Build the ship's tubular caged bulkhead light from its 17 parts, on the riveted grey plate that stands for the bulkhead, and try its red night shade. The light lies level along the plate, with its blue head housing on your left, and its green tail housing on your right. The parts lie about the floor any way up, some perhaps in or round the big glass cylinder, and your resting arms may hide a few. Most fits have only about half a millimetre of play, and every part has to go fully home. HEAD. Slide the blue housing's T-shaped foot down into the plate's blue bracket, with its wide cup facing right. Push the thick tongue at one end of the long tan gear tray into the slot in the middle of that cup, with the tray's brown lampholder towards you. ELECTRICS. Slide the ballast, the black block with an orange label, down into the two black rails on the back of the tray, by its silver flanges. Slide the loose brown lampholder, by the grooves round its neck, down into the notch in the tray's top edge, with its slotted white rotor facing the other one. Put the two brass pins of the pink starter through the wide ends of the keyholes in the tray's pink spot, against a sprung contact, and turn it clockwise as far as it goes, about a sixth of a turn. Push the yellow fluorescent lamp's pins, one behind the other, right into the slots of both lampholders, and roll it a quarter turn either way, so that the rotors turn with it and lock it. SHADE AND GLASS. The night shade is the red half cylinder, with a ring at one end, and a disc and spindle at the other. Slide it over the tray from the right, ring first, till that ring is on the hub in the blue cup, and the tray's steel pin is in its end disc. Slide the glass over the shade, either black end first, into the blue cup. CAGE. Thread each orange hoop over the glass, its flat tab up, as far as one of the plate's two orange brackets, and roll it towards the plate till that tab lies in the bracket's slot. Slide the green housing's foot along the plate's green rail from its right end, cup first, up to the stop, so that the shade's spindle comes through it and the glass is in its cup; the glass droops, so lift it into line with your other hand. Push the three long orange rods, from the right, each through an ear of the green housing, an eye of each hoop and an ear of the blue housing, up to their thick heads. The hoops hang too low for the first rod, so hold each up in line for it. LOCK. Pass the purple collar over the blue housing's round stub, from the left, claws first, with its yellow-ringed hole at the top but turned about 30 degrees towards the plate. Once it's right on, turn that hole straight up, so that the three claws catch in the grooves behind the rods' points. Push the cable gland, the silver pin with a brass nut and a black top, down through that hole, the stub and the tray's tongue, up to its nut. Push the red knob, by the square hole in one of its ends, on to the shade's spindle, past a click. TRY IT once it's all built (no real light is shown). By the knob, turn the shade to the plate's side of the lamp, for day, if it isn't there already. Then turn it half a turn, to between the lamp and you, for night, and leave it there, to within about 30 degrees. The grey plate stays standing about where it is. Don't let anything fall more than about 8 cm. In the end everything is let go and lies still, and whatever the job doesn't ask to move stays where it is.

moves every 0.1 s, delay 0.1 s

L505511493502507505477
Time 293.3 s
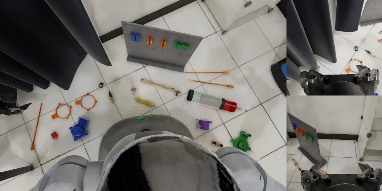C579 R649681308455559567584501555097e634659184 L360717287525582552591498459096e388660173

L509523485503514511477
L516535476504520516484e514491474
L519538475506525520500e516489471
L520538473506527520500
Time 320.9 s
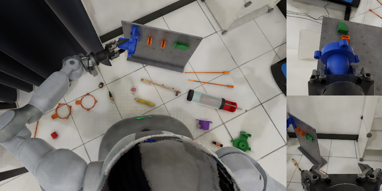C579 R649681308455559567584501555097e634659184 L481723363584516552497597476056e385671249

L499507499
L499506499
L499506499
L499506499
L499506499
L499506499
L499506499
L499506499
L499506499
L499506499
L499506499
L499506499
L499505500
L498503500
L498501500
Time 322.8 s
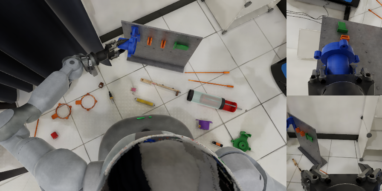C579 R649681308455559567584501555097e634659184 L481723363584517552496597475056e385669249

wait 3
L500502499
L500502499
L500503499
L500504499
L500505499
L500505499
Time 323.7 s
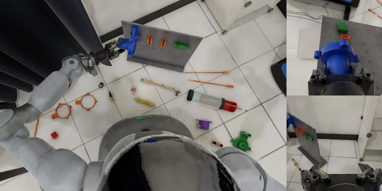C579 R649681308455559567584501555097e634659184 L481722363584516552496597475056e384669249

L500506499
L500507499
L500507499
L500506499
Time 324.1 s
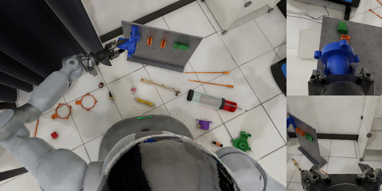C579 R649681308455559567584501555097e634659184 L481723363584516552497597476056e385669249

L500506499
L500506499
L500506499
L500506499
L500506499
L500506499
L500506499
L500506499
L500506499
L500506499
L500506499
L500504499
L500502498
L500501498
L500500498
L500501498
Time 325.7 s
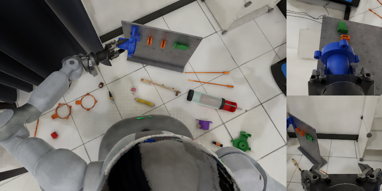C579 R649681308455559567584501555097e634659184 L481722363583516553497597475056e384669249

L501503498
L501504498
L501505498
L501505498
L501506498
L501507498
L501508498e500497504
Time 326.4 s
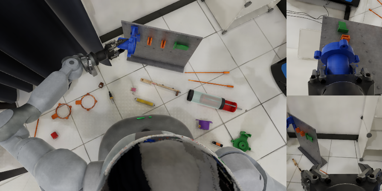C579 R649681308455559567584501555097e634659184 L481722363584516553497597476056e384669249

L501508498e500496504
L500508498
L499508498
L499509498
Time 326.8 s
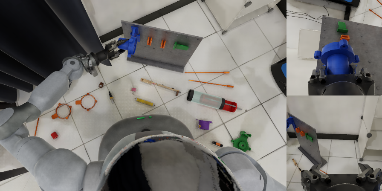C579 R649681308455559567584501555097e634659184 L481723363584516552497597476056e384668250

L500508498
L500508498
L499507498
L500507498
L500507498
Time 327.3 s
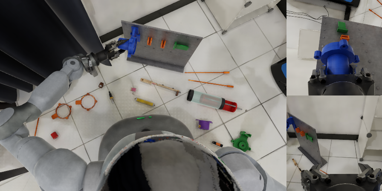C579 R649681308455559567584501555097e634659184 L481724363584516552497597476056e385668250

L500506498
L500504498
L500502498
L500502498
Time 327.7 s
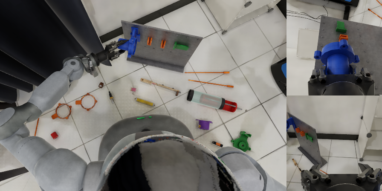C579 R649681308455559567584501555097e634659184 L481725363583516553497597475056e385669250

L500502498
hold
L500504499
L500507499
L500509499
L500508499
L500507499
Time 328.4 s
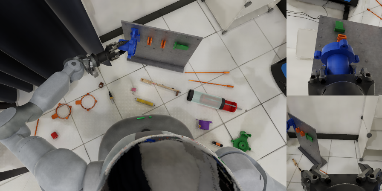C579 R649681308455559567584501555097e634659184 L481727363583516553496597475056e385670251

L500507499
L500507499
L500507499
L500506499
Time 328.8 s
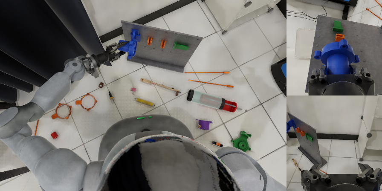C579 R649681308455559567584501555097e634659184 L481729363583516553496597475056e386671251

L500504499
L500502499
Le499496503
Le499496503
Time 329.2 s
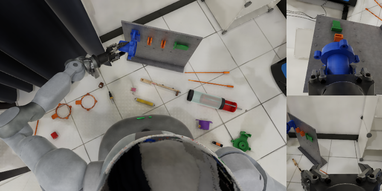C579 R649681308455559567584501555097e634659184 L481731363583516553497597475056e387671252

hold
hold
hold
L500503499
L500506499
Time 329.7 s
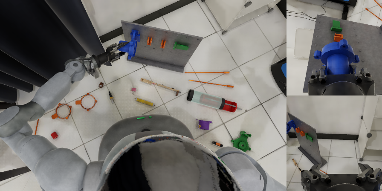C579 R649681308455559567584501555097e634659184 L481731363583516553497597475056e387671252

L500509499
L500511499
L500511499
L500510499
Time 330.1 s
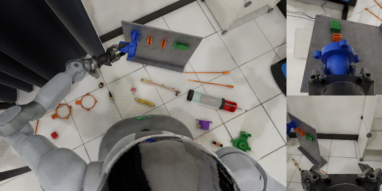C579 R649681308455559567584501555097e634659184 L481733363584516552497597476056e387671253

L500510499
L501510499
L500511499
L500511498
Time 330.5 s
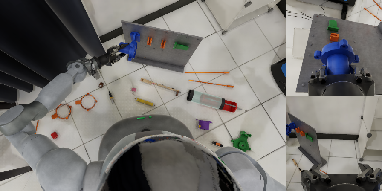C579 R649681308455559567584501555097e634659184 L481736363584516553497597476056e389673253

L500507498
L500505498e500497504
L500504498e500497504
L500504498
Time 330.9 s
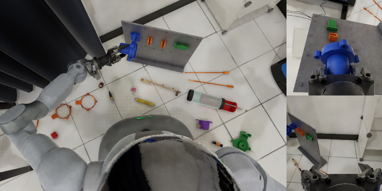C579 R649681308455559567584501555097e634659184 L481737363584516553497597476056e389673254

L500503499
L500503499
L500503498
L500503499
L500503499
L500503499
L500502499
L500502499
L500502499
L500502499
L500502499
L500502499
L500502499
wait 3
R489512502499498499460 L500502499500500500516
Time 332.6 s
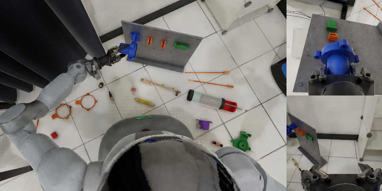C579 R649681308455559567584501555097e634659184 L481737363584516553497597476056e389673254

R479525504498496498460 L500502499500500500516
R465540505497493497460e499490492 L491499494500500500514
R457549506497492497460e500487492 L482493491
R451555504495491497466 L475491489
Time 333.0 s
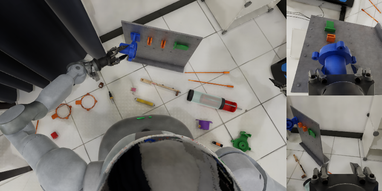C579 R640692310454562564580499559050e633658183 L479739361584517552496597475071e388672253

R450554505496490497478 L475490487
R451553506496490496492 L474491482494498499500
R451553507496490497500 L473492479488497500500
R450552507496490497500 L480497475480496501500
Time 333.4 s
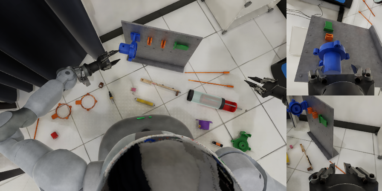C579 R622713313451568555573497569022e635657184 L467739352582522552496594467071e381665246

R451553506495490496500 L488500474473495501500
R449553505496490496500 L495500475470495501500
R450553505496490497500 L495501478470494501500
R450554503495490497500 L497501480473494501500
